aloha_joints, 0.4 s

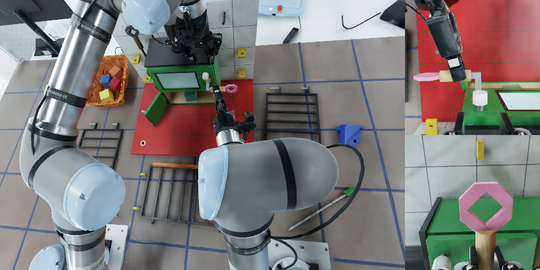R joints 100 -54 127 -254 -86 90, 595 -109 247, 97 25 0, -1 0 -100, 18. L joints -116 -134 -25 -112 91 -205, 629 -75 365, 0 0 -100, -1 100 0, 38. Camera 160 -198 895, 37 18 -91, 7 -98 -16
[-2.029, -2.339, -0.430, -1.953, 1.581, -3.584, 0.44, 1.750, -0.935, 2.211, -4.433, -1.500, 1.572, 0.21]

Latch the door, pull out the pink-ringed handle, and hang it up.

[-2.029, -2.339, -0.430, -1.953, 1.581, -3.584, 0.43, 1.765, -0.957, 2.288, -4.488, -1.515, 1.570, 0.00]
